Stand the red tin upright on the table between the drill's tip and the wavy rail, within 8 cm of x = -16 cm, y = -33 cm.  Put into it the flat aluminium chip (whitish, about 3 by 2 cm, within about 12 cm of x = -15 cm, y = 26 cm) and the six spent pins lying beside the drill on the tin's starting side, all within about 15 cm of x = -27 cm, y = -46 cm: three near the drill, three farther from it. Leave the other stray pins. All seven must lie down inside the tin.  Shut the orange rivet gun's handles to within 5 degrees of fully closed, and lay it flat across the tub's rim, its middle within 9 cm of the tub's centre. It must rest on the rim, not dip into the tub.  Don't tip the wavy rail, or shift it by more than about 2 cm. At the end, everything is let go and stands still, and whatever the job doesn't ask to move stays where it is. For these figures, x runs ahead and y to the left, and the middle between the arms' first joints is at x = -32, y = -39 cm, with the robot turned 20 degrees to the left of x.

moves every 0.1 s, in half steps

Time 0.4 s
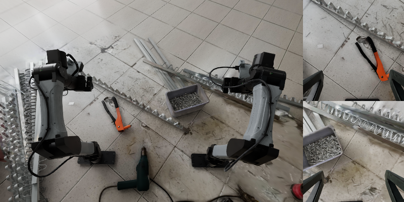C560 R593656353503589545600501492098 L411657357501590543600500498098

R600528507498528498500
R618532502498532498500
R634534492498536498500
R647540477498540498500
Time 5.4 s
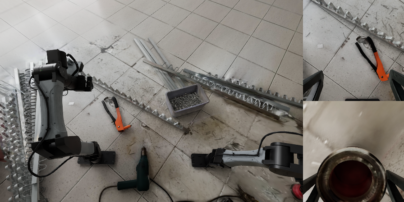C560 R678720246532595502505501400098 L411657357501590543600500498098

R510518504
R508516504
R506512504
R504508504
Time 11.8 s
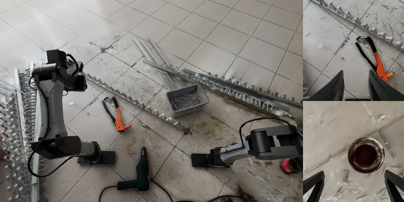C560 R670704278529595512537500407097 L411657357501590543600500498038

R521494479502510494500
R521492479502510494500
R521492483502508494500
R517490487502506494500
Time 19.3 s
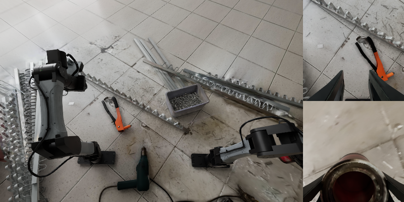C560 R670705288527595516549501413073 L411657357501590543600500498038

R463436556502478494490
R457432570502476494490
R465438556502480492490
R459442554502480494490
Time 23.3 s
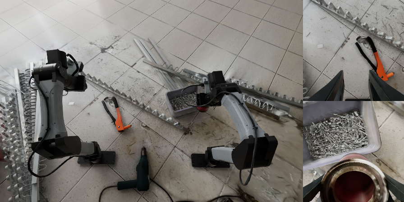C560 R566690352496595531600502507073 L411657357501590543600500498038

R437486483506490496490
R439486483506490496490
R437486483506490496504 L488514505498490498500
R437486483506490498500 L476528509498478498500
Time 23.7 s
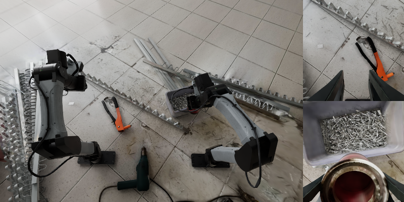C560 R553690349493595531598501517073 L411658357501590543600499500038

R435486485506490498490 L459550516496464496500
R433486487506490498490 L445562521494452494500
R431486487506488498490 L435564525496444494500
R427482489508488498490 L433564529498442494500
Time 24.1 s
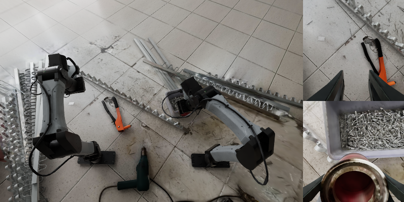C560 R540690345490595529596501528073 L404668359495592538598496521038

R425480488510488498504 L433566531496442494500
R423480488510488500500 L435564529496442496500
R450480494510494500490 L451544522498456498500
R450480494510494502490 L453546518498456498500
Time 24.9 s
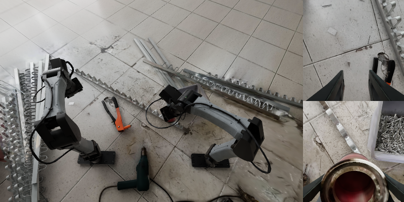C560 R519691337487596526590500544073 L390683366485594530580494560038

R437480491510488502490 L455546512496460498500
R429484487510486504490 L454550510494460498500
R429488487510486504490 L454550508494460498500
R421488484510484504504 L452550508494458498500
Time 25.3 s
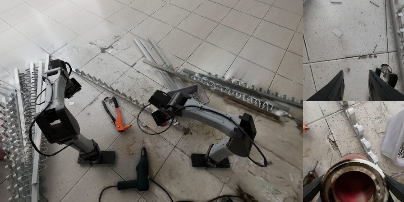C560 R508692332484596524584500554073 L384690368482595525568493573038

R423508490510482506500 L450556508492456496500
R432526495510480506490 L450556508492454496500
R446534501510480506490 L452548508494458498500
R460552504510478504490 L449548512494454498500
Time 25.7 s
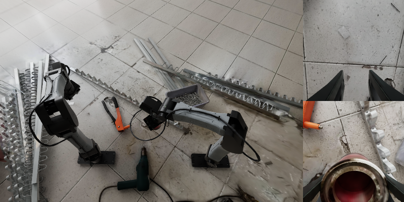C560 R499696329481595524580500561073 L379699370481597517554495584038

R470566505508476504504 L443548517496450500500
R476548509508480506500 L453536512496458500500
R475550511506478508490 L454546508494456500500
R473548513508478510490 L456546508494454500500
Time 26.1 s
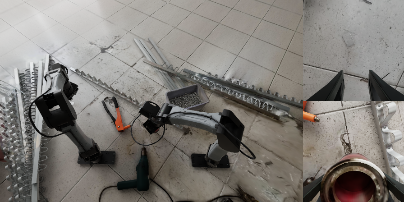C560 R497708328480595522573500569073 L373707373480597511534496594037

R477542511506482508490 L458540508496460500500
R481536511506484506504 L460542502494462500500
R481522513506488508500 L464538498494464500500
R485516513506490508490 L466536500494466500500
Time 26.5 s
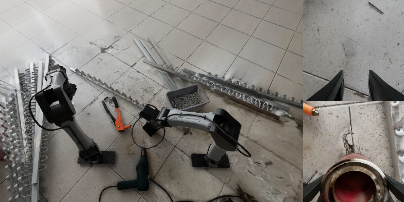C560 R495715328478595521568500573073 L369713375480598507519497598037

R489516513506492506490 L472536497492470500500
R491508512506494504490 L478524495492476500500
R493508512506496504490 L482520493494480500500
R492506510504498504504 L482516491494482500500
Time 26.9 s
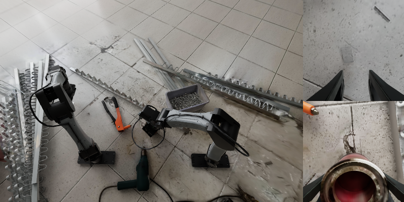C560 R495718328476595521567500575073 L366717376480598505507497600037

R496510510 L481520489492482500500
R496512510504498502490 L482522491492482500500
R496512510 L483524489490484500500
R496510510 L483524489490484500500
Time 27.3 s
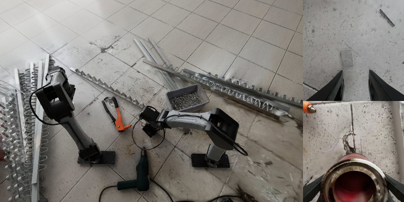C560 R494720328476595521567501575073 L364720377481598503501497600037

R496506508504498502504 L485518489492488500500
R498506508504498502490 L487512487492490500500
R500506508504498500493 L489506484492492502500
R500506508504498500493 L491506486492494502500
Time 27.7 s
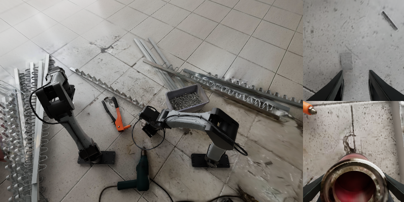C560 R494720329475595521567501575073 L364721377481598502498497600037

R500506508504498500493 L491506486492496502500
R500506508 L491506486492496500500
R500506508 L493506486492496500500
R500506508 L491506486492496500500
R500506508 L493506486492496500500
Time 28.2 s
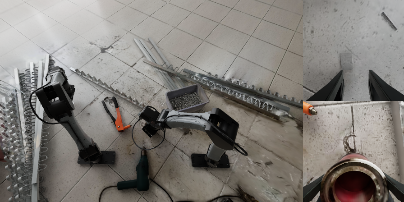C560 R494720329475594521566501575073 L364721377481598502498497600037

R502506506 L493506486492496500500
R502506506 L493508484492496500500
R502506506 L493508484492496500500
R502506506 L493508484492496500500
R502506506 L493508484492496500500
R504506506 L493508484492496500500
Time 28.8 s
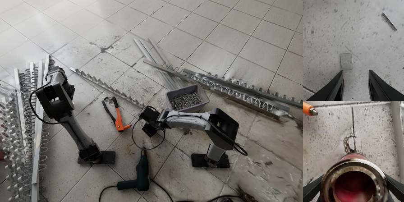C560 R494720329474594522566501575073 L363721377481598502498497600037

R504506506 L493508486492496500500
R504506506 L497506488492498500500
R504506506 L500502492
R504506504 L502498494
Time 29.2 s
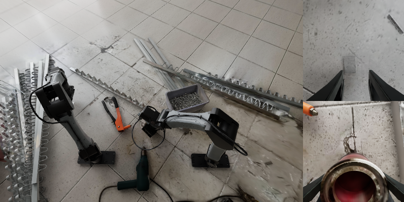C560 R494720329474594522566501575073 L363722376481598500496500600037

R504506506 L502498496
R504506506
R504506504
R504506504
R504506506
R504506506
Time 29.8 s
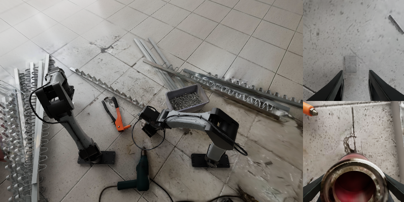C560 R494720329474594522566501575073 L363722375481598499496501600037

R504506504
R504506504 L500506498
R504506504 L500512496
R504506506 L500514496
R504506506 L500518492
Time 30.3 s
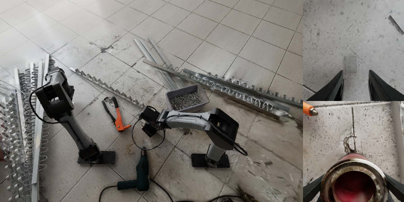C560 R494720329474594522566501575073 L362722375480598499496501600037

R504506506 L499524488
R504506504 L499524488
R504506506 L497522488
R504506506 L498522490
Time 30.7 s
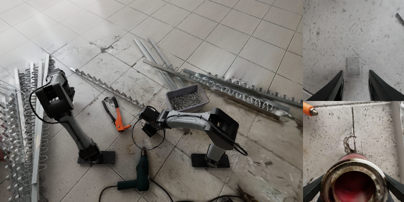C560 R494720329474594522566501575073 L363724374481598498496501600037

R504506504 L498520490
R504506504 L498522492
R504506506 L498522496
R504506506 L498522496
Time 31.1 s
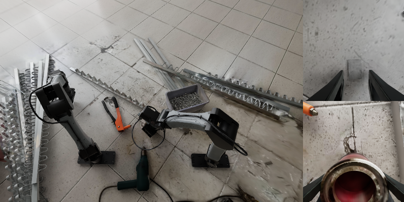C560 R494720329474594522566501575073 L363726373481598498495501600037

R504506506 L500524494
R504506506 L500526494
R504506506 L500526494
R504506506 L500528494
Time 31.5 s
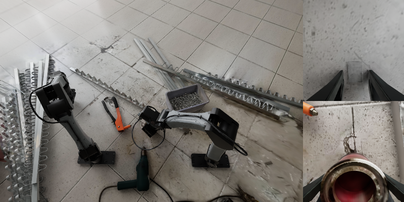C560 R494720329474594522566501575073 L363728373480598498495501600037

R504506506 L500530494
R504506504 L500532494
R504506504 L500532492
R504506506 L500532492
R504506506 L502532492
R504506504 L502532492
R504506506 L502532492
R504506506 L502532492
R504506504 L502532490
R504506504 L502530490
R504506506502500500523 L502532490498502498476
R504506506502500500523 L502532490498502498476
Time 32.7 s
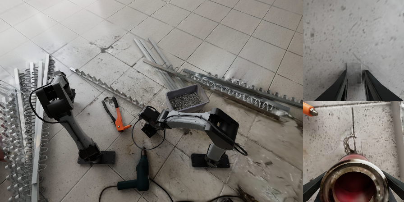C560 R494721329474594522566501575087 L362728374479598499495500600023

R504482504502500498516 L504532490498502498486
R502454504 L506532490496502496494
R504424498 L513502485496508496494
R506398492502496500500 L521472483496516496494
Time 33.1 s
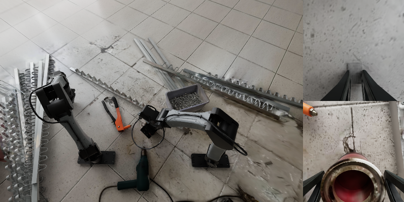C560 R494718329476595521566500575095 L362728374479598499496500600019

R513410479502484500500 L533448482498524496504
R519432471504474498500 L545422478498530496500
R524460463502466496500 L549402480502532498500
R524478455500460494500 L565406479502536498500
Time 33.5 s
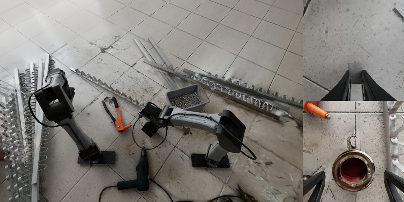C560 R495710328474594521560499580095 L365720371479598499504502600019

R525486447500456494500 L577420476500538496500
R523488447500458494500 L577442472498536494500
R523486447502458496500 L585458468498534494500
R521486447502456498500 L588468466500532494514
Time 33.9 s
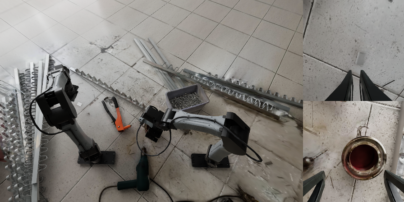C560 R498710322474595516544497590095 L374709369479598502519502598013

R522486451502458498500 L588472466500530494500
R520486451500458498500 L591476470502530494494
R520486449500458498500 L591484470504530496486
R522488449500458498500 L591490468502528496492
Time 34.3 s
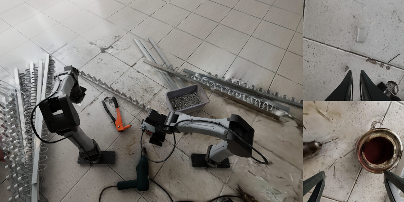C560 R500711315473596511523496597095 L389706363481598503535504594013

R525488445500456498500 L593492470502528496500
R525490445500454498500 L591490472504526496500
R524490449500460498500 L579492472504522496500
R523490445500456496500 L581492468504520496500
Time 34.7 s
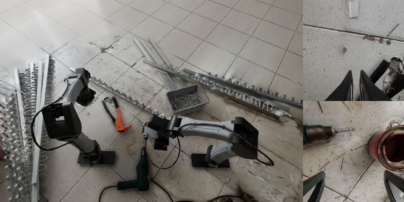C560 R503711308473596506503495600095 L402706360481598506548504588013

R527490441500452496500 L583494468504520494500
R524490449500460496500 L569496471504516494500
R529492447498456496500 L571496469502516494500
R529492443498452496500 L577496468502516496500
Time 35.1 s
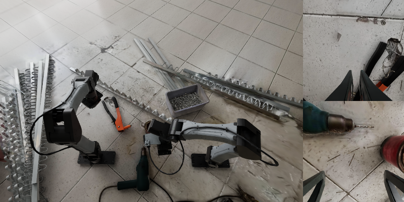C560 R505712302474597502486495599095 L411705357482598508555503583013

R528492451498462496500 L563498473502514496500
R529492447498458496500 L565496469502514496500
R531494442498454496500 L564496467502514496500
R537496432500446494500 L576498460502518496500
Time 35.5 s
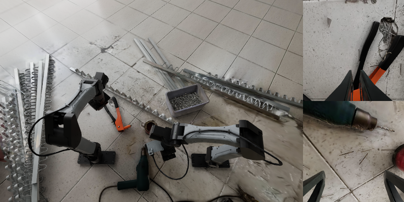C560 R508713296476597497466495594095 L422705354484598510563503578013

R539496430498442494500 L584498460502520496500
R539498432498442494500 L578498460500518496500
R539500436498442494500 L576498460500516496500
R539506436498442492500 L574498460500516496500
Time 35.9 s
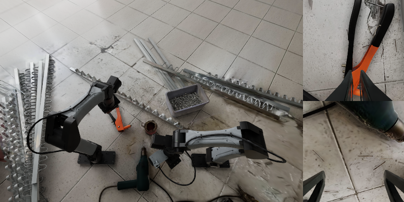C560 R511714286481598491441495580095 L436704350486598512573502568013

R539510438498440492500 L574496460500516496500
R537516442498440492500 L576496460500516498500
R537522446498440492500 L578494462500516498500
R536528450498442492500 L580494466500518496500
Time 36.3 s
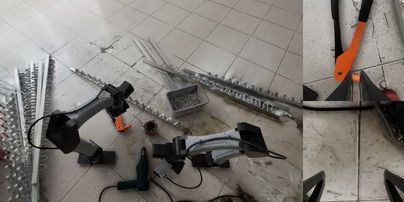C560 R516718277488598487418497557095 L451704343488598513582502558013

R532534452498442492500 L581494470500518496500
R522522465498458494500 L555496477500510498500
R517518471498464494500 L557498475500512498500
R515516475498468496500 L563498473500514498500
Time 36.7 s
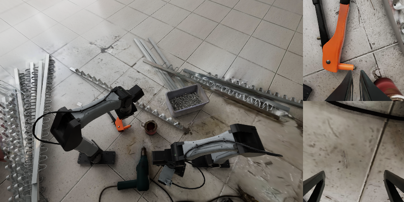C560 R518722273493599486408499540095 L460704340489598514586502552013

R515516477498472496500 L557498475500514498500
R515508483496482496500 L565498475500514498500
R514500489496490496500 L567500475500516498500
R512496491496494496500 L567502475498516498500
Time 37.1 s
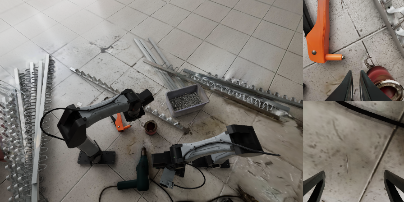C560 R518725271494599486405499530095 L472704336491598515591502542013

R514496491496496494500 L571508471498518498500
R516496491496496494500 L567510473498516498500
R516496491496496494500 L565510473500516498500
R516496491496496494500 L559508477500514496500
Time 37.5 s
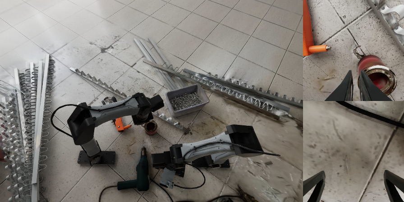C560 R518725271494599486405499530095 L482706333491598515594503534013

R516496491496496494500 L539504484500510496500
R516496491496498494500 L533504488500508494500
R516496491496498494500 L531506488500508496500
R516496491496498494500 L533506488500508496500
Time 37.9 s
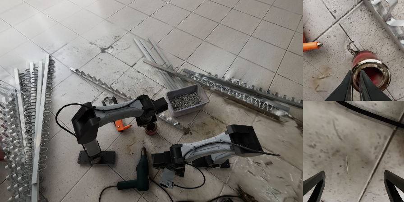C560 R518725271494599486405499530095 L487707331492598516596503529013

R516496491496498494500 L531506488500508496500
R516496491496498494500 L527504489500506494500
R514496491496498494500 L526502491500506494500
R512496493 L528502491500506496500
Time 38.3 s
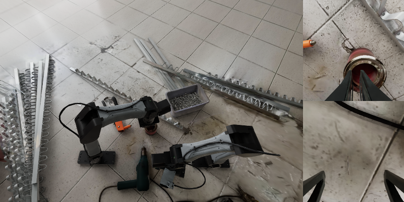C560 R518725270495599484404500529095 L490708330493598516596503526013

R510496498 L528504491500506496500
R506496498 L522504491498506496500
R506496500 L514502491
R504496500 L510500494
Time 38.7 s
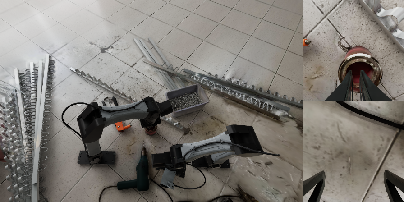C560 R519725270496599484404501529095 L492709329493598516597503525013

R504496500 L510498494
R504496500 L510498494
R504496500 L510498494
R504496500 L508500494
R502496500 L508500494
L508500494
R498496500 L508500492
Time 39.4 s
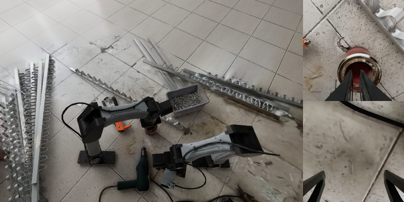C560 R520725270497599483404502529095 L492708330493598516597502525013

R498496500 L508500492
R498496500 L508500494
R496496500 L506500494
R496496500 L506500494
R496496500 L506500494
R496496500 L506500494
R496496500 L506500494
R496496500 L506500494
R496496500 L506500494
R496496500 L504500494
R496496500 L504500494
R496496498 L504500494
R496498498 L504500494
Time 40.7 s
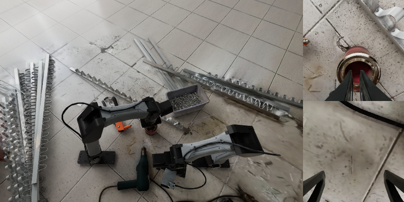C560 R520724270497599483404502529095 L493708329494599516597502525013

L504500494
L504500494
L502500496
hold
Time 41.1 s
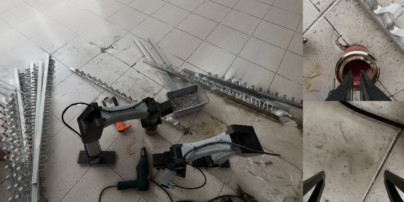C560 R520724270497599483404502529095 L493709329495599515597501524013

hold
hold
L476500507500496500524
L453500516502492500524
L427498524502486500513
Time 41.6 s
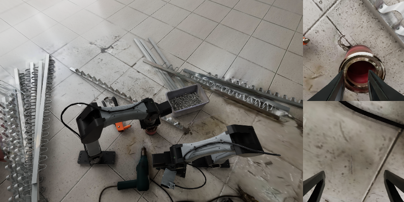C560 R520724270497599483404502529095 L490710329494599515597503525036

L414490534502482498500
L420488536504484498500
L420490534504486498500
L417496532502486500500
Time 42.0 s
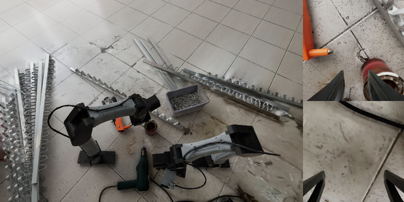C560 R519724270497599483404501529095 L477709334493599514594502535036

L427496530502488500500
L425494530502488500500
L423496530504488500500
L435496523502490500500
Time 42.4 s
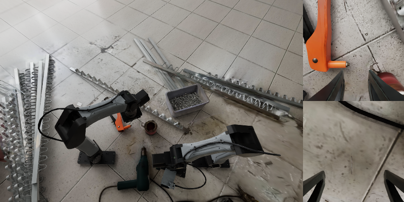C560 R519724270497599483404501529095 L465709338491599514590502543036

L431496523502490500500
L427496526502490500500
L441498519502492500500
L439496521502490500500
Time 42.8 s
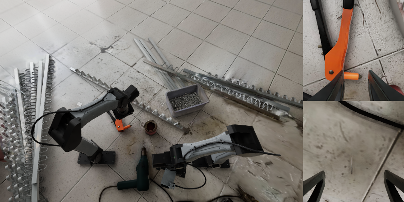C560 R519724270497599483404501529095 L456709342490599513587502549036

L437498521502490500500
L423498526502488500500
L415498528502486502500
L419496528504490500500
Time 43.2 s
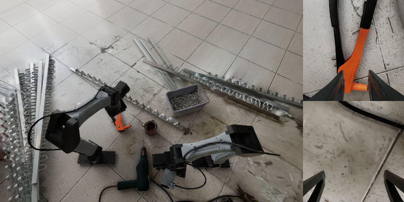C560 R519724270497599483404501529095 L444708347489599513583502556036

L421498526502490500500
L421498526502490500500
L423498526502490500500
L423498528504490500500
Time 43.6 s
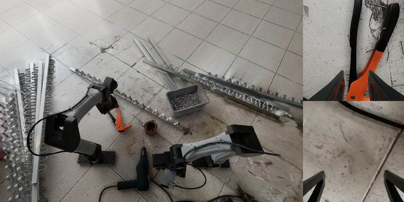C560 R519724270497599483404501529095 L432708350488599512578502563036

L423498528504490500500
L421498532504490500500
L420498534502490500500
L418498540502488502500
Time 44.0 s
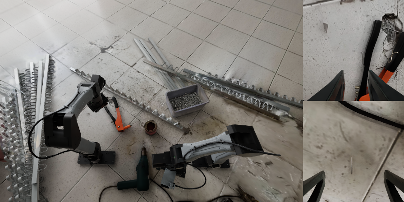C560 R519724270497599483404501529095 L419709354487599511572502569036

L416496544504488502500
L440496535504494500500
L438496533504492500500
L432496533504492500500
